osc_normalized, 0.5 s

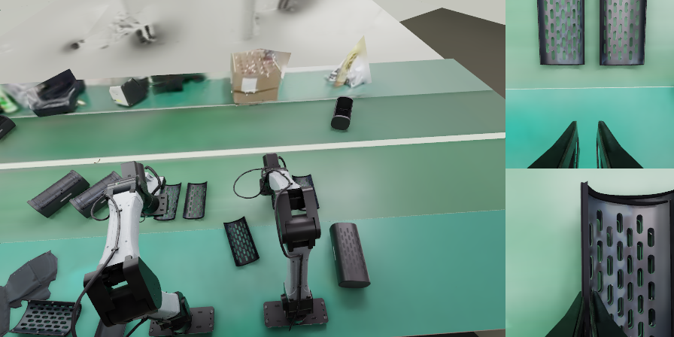R 457 -155 51, 41 -2 -91, -1 -100 1, 7. L 308 250 190, 32 0 -95, -1 -100 0, 17. Camera -119 -62 896, 64 -2 -77, -6 -100 -3

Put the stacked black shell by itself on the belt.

[0.000, 0.014, 0.054, -0.105, 0.005, -0.007, 1.00, 0.000, 0.000, 0.000, 0.000, 0.000, 0.000, 0.64]
